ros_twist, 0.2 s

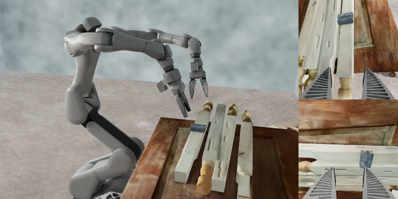R 615 -116 209, 42 2 -91, -5 100 -1, 77. L 612 224 184, 22 -37 -90, -98 -5 -21, 86. Camera 968 -1668 856, -32 88 -34, 94 34 0

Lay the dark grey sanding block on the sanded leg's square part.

finished: true
